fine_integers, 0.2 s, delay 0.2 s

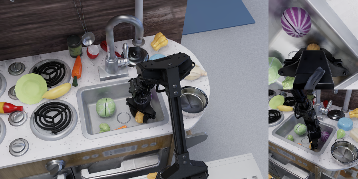R 301 28 -41, 5 -4 -100, -70 -71 -1, 30. Camera -253 166 862, 58 -12 -80, -21 -98 0
30145,2773,-4129,28891,-11921,919,3047

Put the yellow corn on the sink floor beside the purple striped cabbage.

30201,2793,-3898,28868,-11973,922,4968
